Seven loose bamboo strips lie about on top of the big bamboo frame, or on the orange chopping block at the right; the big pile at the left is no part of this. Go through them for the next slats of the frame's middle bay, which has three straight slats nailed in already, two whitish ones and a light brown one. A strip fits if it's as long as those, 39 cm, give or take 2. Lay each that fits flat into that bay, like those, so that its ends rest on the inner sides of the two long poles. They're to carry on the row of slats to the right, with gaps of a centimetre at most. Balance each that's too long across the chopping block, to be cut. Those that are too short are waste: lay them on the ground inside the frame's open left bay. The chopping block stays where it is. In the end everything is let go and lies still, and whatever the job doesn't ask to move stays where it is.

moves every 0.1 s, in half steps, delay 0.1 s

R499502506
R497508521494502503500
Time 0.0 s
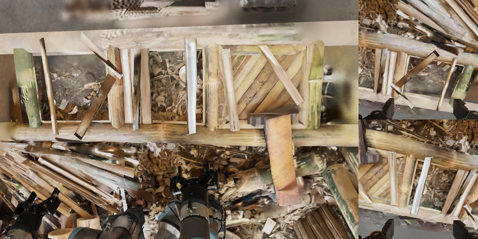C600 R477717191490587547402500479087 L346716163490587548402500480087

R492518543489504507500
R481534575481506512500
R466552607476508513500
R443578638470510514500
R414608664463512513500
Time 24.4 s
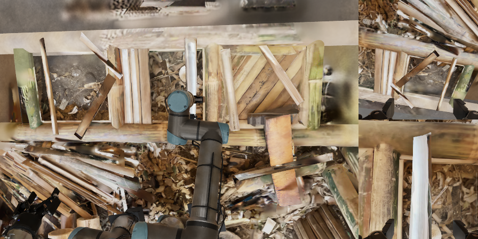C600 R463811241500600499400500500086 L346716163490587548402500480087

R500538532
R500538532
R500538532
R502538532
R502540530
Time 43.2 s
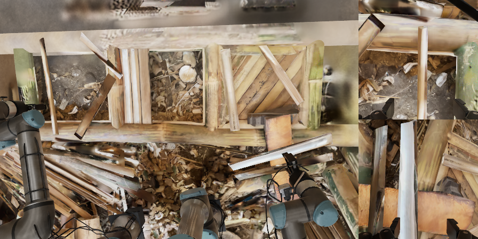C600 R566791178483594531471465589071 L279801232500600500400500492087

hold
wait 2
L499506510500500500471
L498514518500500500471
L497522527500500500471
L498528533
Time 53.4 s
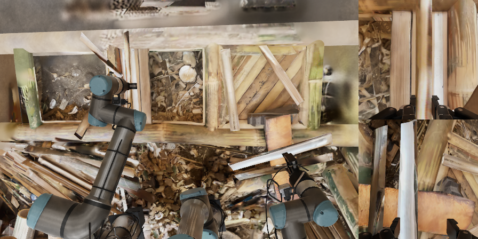C600 R566791178483594531471465589071 L391814255500600501400500500026

L500544498
L500540498
L500542498
L500544498
L500544498
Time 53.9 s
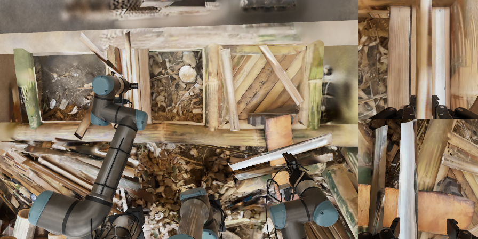C600 R566791178483594531471465589071 L391820256500600501400500500026

L500548498
L502550498
L501542496
L501534496
L501530496
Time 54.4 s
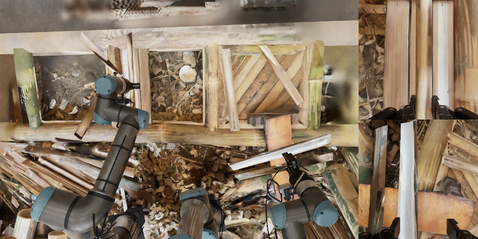C600 R566791178483594531471465589071 L391826256500600501400500500026

L502520498
L502514498
L502510498500500500519
L502506498500500500519
L502506498500500500519
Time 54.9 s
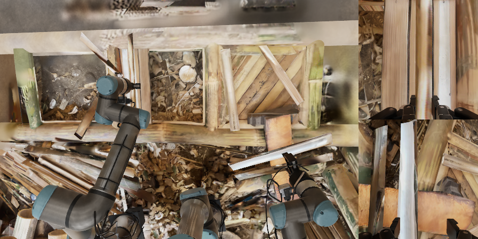C600 R566791178483594531471465589071 L391829256500600501400500500026

L502504498500500500519
L500502498500500500517
hold
hold
hold
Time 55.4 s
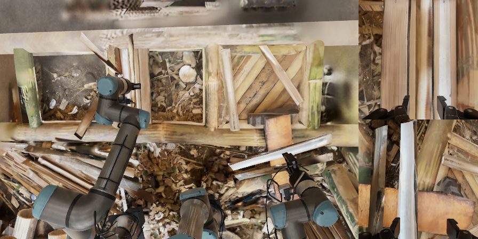C600 R566791178483594531471465589071 L391829255500600501400500500045

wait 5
L500486500
L500474500
L500464500
L500456502
L500462502
L500460502500500500539
L500458502500500500539
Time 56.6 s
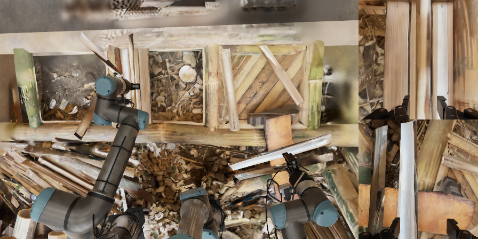C600 R566791178483594531471465589071 L391825255500600501400500500045

L500454500500500500539
L500452500500500500539
L500450500500500500528
L500452502500500500513
L500462502
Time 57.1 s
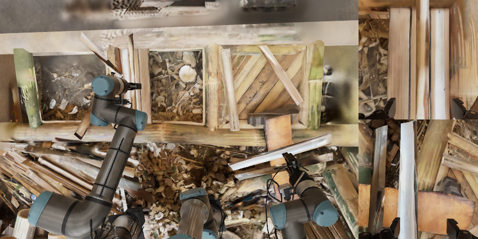C600 R566791178483594531471465589071 L391818255500600500400500500084

L502474502
L500484502
L500492502
L500496502
L500496502
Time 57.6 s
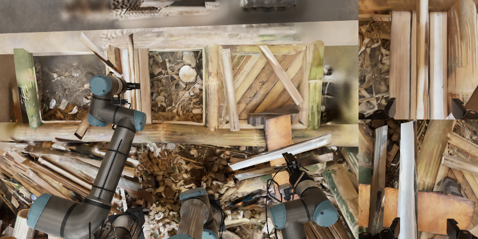C600 R566791178483594531471465589071 L391815255500600500400500500084

L500498500
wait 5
L494500497500502500500
L475498491500508500500
L445494481500514500500
L411490467500524500500
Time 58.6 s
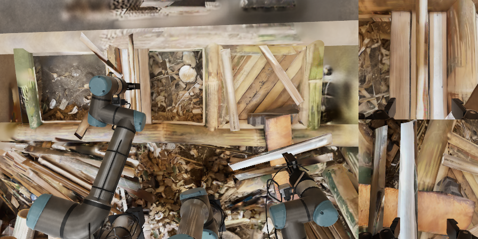C600 R566791178483594531471465589071 L390814255500600501400500501084

L377486453500532500500
L351482437500540500500
L330480421500546500500
L319480409500550500500
L315480395498554500500
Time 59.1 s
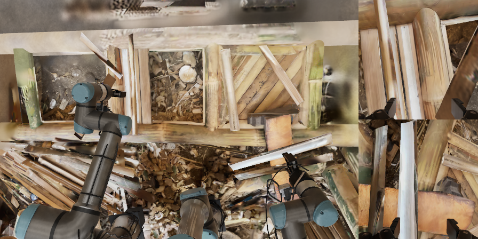C600 R566791178483594531471465589071 L372812248500600501402499518084

L318482388498554500500
L328482383498554500500
L344486387500550500500
L365488394500544500500
L391490409500536500500
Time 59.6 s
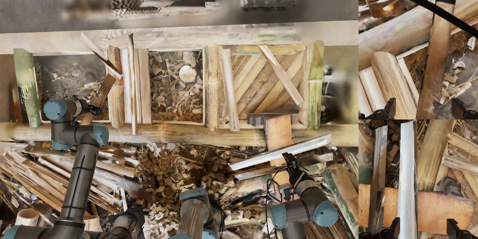C600 R566791178483594531471465589071 L346809231500600500410500544084

L421494432500528500500
L450496454500518500500
L470498474500510500500
L484498486
L491500493
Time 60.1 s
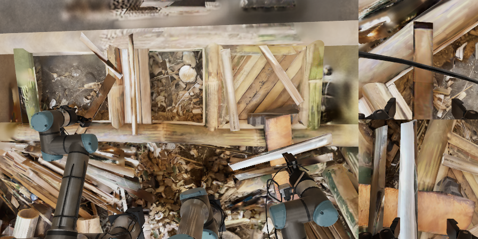C600 R566791178483594531471465589071 L334808222500600500417500556084

L496500497
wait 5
L503510506
L506522511
L508532515
L511540519
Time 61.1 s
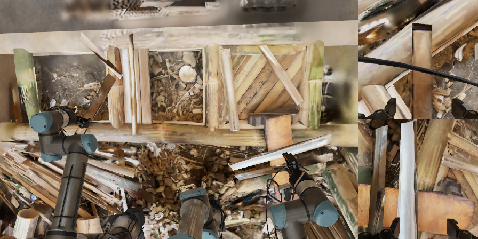C600 R566791178483594531471465589071 L334809222500600500417500556084

L511542523
L511544523500498500500
L511544525
L511542523
L513544523
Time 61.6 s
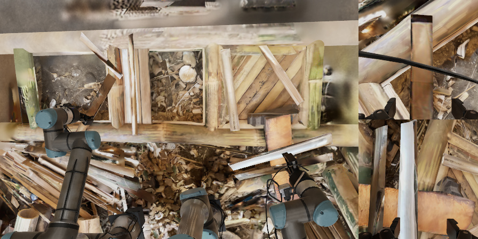C600 R566791178483594531471465589071 L335815224500600500417500556084

L513544521
L513546521
L513546521
L512548519
L512542517
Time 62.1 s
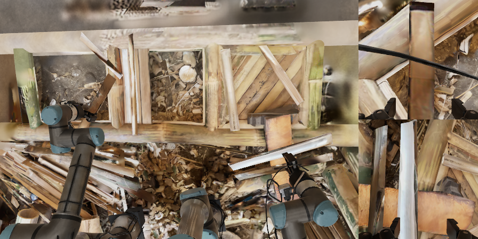C600 R566791178483594531471465589071 L336821227500600500417500556084

L510544515
L510544513
L507540511
L505536507
L505530505
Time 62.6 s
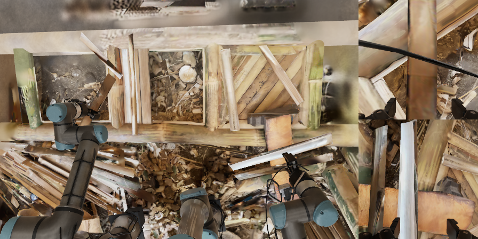C600 R566791178483594531471465589071 L337828229500600500417500556084

L504522503500500500460
L504516503500500500460
L502510502498500500460
L502508500
L502504500498500500460
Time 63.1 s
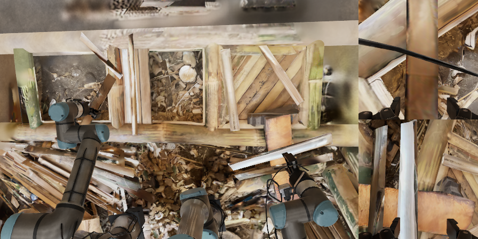C600 R566791178483594531471465589071 L338831230500600500417499556065

L502502502500500500460
L502502502500500500460
L502502502500500500460
L502502502500500500460
hold
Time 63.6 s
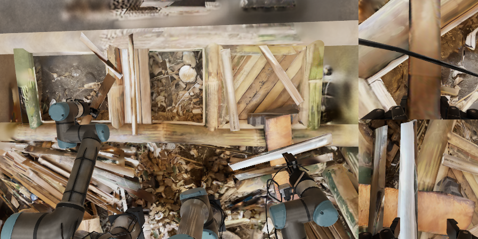C600 R566791178483594531471465589071 L338831230499600500417500556050

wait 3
L502494502
L502486502
L502474502
L502462500
L500452500
L500448500
L500454502
L500454502
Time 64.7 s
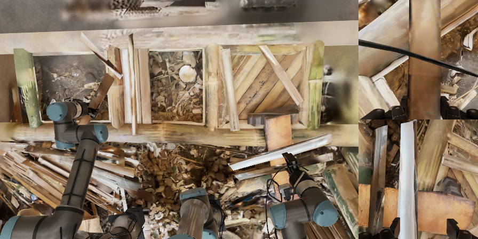C600 R566791178483594531471465589071 L338826229499600499417500556050

L500454502
L500450502
L500448500
L500454500
L500466500
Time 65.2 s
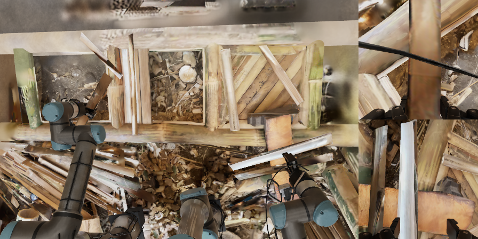C600 R566791178483594531471465589071 L338820230499600499417500556050

L500476500
L500486502
L500490502
L500494502
hold
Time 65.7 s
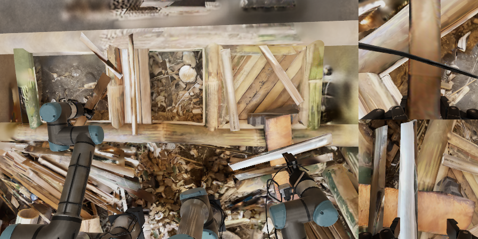C600 R566791178483594531471465589071 L338816230499600500417500556050

hold
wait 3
L506502503500498500490
L526502515500494500490
L556502531500486500490
L594504552502480500490
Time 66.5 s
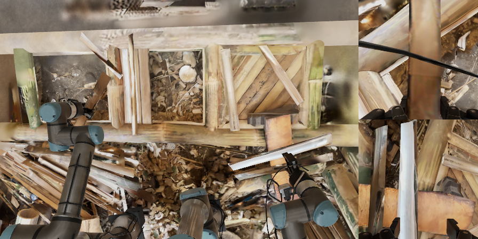C600 R566791178483594531471465589071 L339816230500600500416500555050

L634504569502472500490
L670504583502464500490
L705506588502458500490
L733506589502454500490
L755506582502452500490
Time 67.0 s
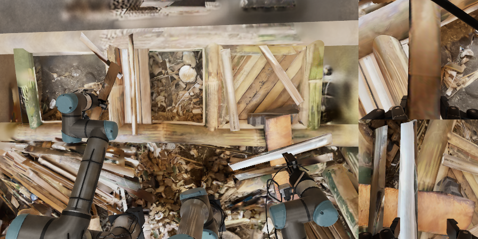C600 R566791178483594531471465589071 L359816241500600501409499541050

L699506561502462500490
L706506552502462500490
L711506541502462500490
L724508535502460498490
L727508527502460498490
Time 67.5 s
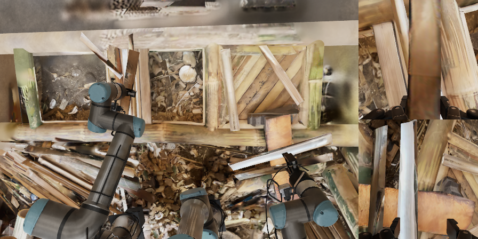C600 R566791178483594531471465589071 L392816251500600503402499521050

L712508517502464498490
L681508509500468498490
L635506503500476500490
L589506501500484500490
L550504500500492500490
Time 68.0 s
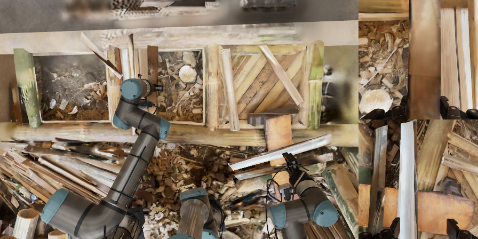C600 R566791178483594531471465589071 L423817254500600504400500502050

L526504499
L512504498
L506504499
L504504499
hold
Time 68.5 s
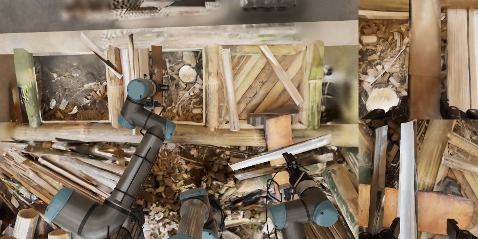C600 R566791178483594531471465589071 L426817254500600504400500501050

hold
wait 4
L492508499
L486520500
L480530499
L476538499
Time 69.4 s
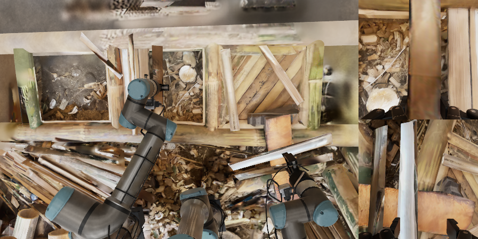C600 R566791178483594531471465589071 L426818254500600504400500501050

L474542499
L474544499
L472544500
L473542497
L473542497
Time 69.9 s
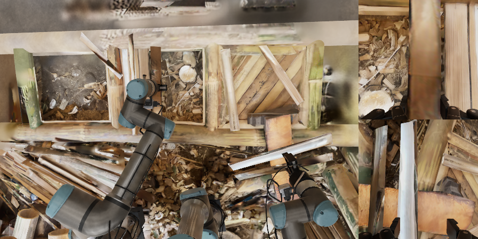C600 R566791178483594531471465589071 L423824254500600504400500501050

L473542497
L473544497
L478536499
L484538498
L490540499
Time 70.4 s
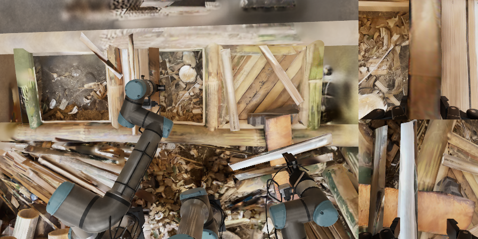C600 R566791178483594531471465589071 L419831254500600504400500501050

L494536499
L496532499
L496528499
L496520499
L496514499
